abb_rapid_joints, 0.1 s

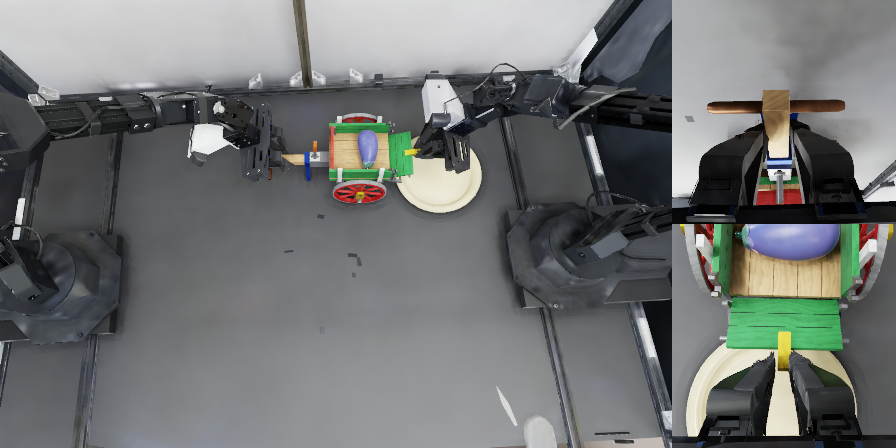R joints -55 -6 49 51 35 -95, 208 -207 89, 3 57 -82, 100 -2 3, 10. L joints 35 19 19 -31 34 -118, 222 49 54, -3 -46 -89, 100 -6 0, 15. Camera -162 -30 810, 31 -1 -95, -6 -100 -1
T_ROB_R: MoveAbsJ [-54.8,-6.3,49.4,51.3,34.9,-94.5], vmax, fine, tool0;
T_ROB_R: g_MoveTo 10.0;
T_ROB_L: MoveAbsJ [34.7,19.1,18.6,-31.0,34.5,-118.0], vmax, fine, tool0;
T_ROB_L: g_MoveTo 15.4;

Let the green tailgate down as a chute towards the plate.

T_ROB_R: MoveAbsJ [-59.1,-2.4,54.9,70.5,35.3,-115.6], vmax, fine, tool0;
T_ROB_R: g_MoveTo 5.7;
T_ROB_L: g_MoveTo 0.0;
